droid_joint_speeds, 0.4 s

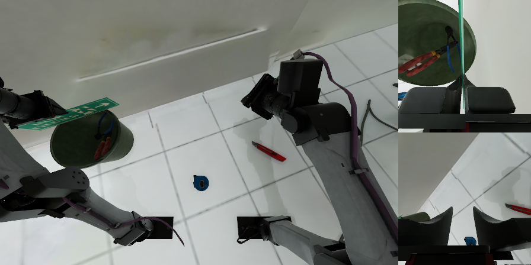R joints 9 88 87 -42 2 38, 407 -147 260, 73 9 -68, -30 -85 -44, 44. L joints 36 124 148 -94 -3 -76, 372 468 263, 24 24 -94, 89 34 31, 2. Camera 135 18 696, 36 1 -93, 0 -100 -1

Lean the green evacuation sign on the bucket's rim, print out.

[0.00, 0.00, 0.00, 0.00, 0.00, 0.00, 0.48, 0.00, 0.01, 0.02, -0.01, 0.00, 0.00, 1.00]
